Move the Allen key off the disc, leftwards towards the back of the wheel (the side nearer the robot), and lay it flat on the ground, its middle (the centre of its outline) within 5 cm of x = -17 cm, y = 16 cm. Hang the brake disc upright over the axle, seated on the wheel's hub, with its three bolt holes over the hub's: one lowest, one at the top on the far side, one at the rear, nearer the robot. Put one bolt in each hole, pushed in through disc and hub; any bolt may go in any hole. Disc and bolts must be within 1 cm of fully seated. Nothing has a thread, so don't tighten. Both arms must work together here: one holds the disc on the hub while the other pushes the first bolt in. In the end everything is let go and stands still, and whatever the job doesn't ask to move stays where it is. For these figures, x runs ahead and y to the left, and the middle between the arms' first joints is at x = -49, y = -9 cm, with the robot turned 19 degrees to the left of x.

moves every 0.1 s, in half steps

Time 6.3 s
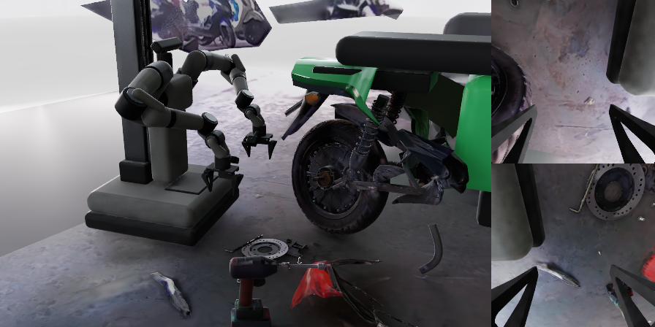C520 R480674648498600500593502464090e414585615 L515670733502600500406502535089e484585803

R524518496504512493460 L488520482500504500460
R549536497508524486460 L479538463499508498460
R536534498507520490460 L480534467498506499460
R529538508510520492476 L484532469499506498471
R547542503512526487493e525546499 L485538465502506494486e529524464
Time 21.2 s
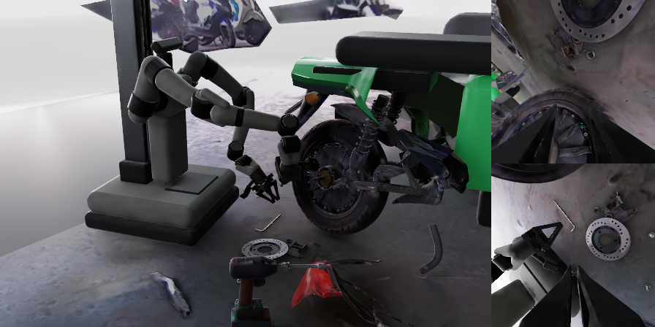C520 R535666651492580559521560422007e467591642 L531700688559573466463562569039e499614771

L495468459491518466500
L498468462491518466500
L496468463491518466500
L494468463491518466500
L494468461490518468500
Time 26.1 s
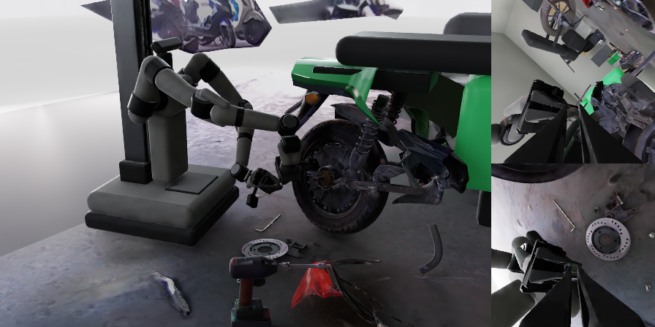C520 R535666651492580559521560422010e467591642 L532669652558491419566564539015e497625753

R500500500502500501525
R500498500502500501519
hold
hold
hold
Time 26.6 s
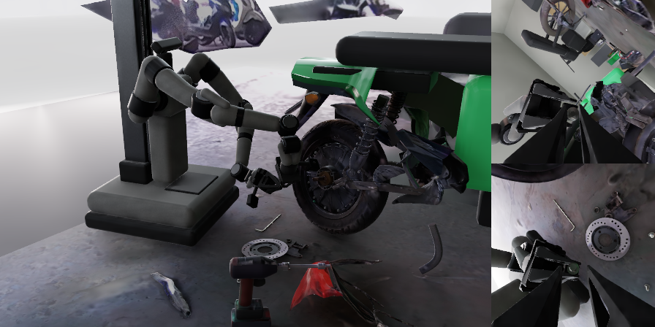C520 R535666651492580560521560423031e467591643 L532669652558491419566564540015e497625753

hold
R509492498 L480514505
R518486495 L463530513
R512508501495488495508 L470518540502494507500
R499536512492478492508 L487494561503486511500
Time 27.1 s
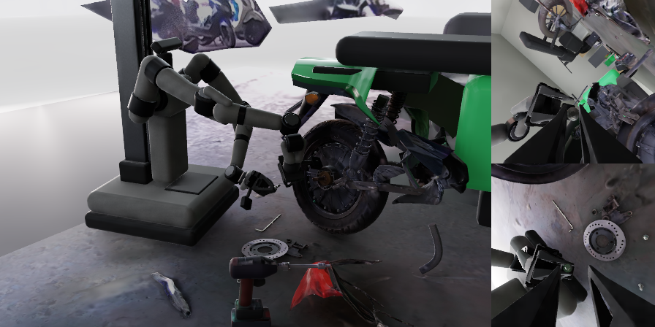C520 R537665651491581558526558423036e469590645 L526673657560494420563565542015e496625755

R489548511492476492505 L502476567504484509500
R482558503494478492500 L512472570506482508500
R481560495492480492500 L506474570506482510500
R483556502492480492500 L500478566504484509500e504468547
R486554506492478492500 L502476567504482509500e501468548
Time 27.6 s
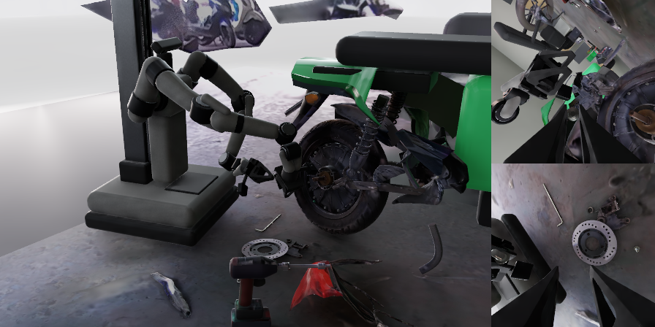C520 R535677653487586549547549427038e466596641 L526668673571503430550568554015e498616766

R486556505492476492500 L501478573505482512500
R485556502492478492500 L502478569506484510500
R484554500492478492500 L504474568504484507500
R484554500490478491500 L502472569504482509500
R485552500490478491500 L501474565506484510500e484472558
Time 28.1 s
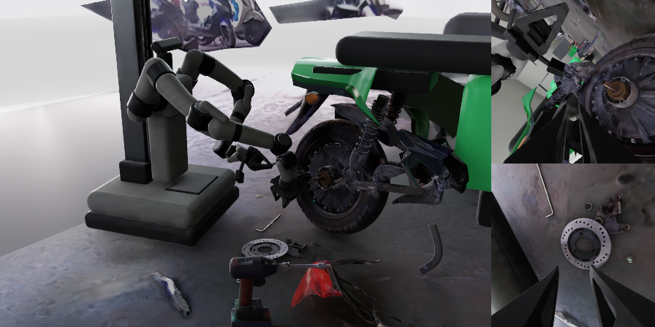C520 R532689655484590540565540435038e464601640 L526662691580514442535569564015e498606775

R485546500490478491500 L501474565506484510500e480474565
R485544500490476491500 L503478573506482510500
R486540498492478492500 L496488574507482512500
R486538498492478492500 L500478568504482509500
R486538498490476491500 L504468568502482509500e463468565
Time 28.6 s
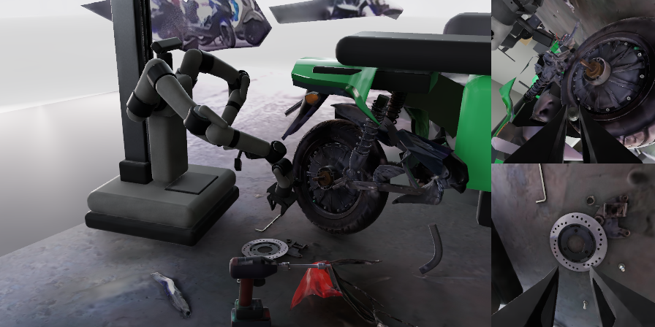C520 R530697656484594531578531446038e462604639 L525659706586524454519568571015e494598786

R487536501490478491500 L500474566504484509500e456472571
R485540502491474489500 L500492546504490507500
R484546500489468487500 L498502516503496503500
R481552501489466487500 L497502497
R481552503489466487500 L495500495e486514519
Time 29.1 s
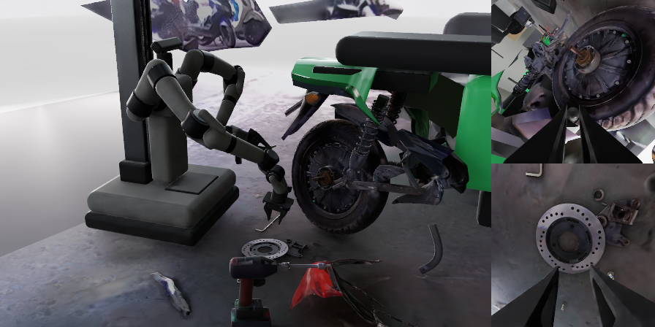C520 R527708656488598517594517469038e460607638 L526654714588526461513567573015e488595795

R482550505489466487500 Le483516524
R482548503487466486500 L496508507
R482548503487466486500 L499504504
R481548507489466487500
R483544510491468487500
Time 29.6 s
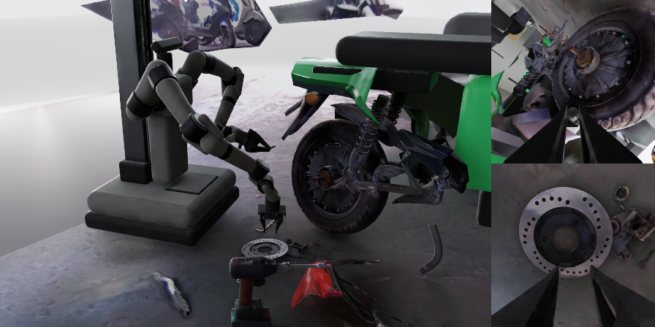C520 R523719656496600502600504498038e459610638 L525655715588527461512567573015e487596797

R486538513494472490500
R489532509496478491500 Le490510514
R495520509498488493500 Le490510514
R494518507497490495500 L497504503
R496516507497488495500
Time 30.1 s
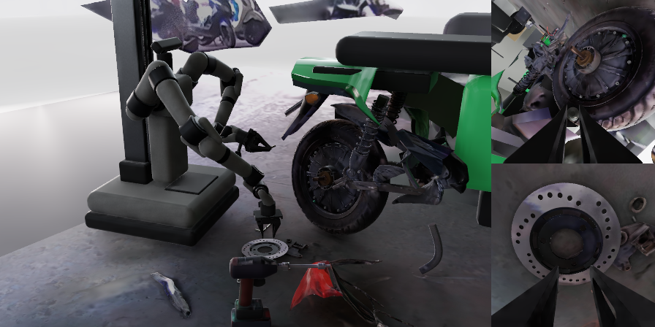C520 R522724657502600498599498513038e458612638 L526655714588527461512567573015e486598799

R492518506497488495500
R493518504497492495500
R494516507499492498500
R494516507499492498500
R496514507499492496500
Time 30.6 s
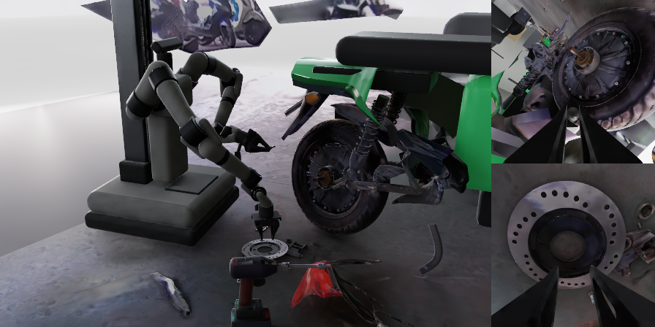C520 R521727657505600495598496520038e458613639 L525655715588527461512567573015e485598799

R494514507499492496500
R495512505
R496508505
R498506506
R498504506
R499504504
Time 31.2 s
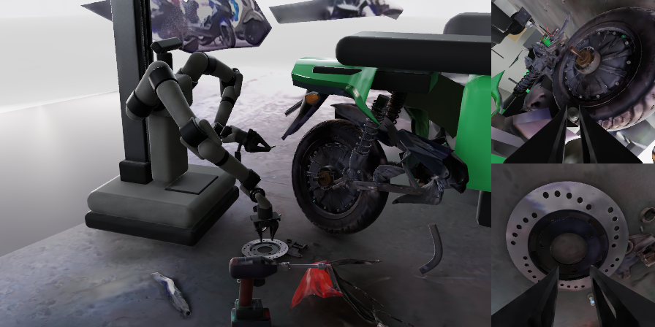C520 R521728657506600495597495523039e458614639 L525655714588527461512567573015e485598799

R497504503
R497504503
R498504501
hold
hold
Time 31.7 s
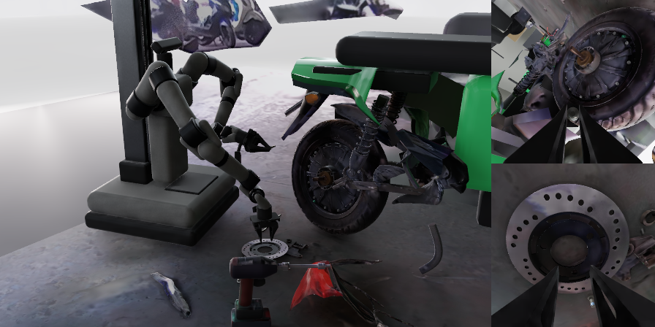C520 R520728658507600495597495523039e458615639 L525655714588527461512567573015e485598799

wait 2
R498514499
R496524499
R493528502501500502500
R496520505
R501512504
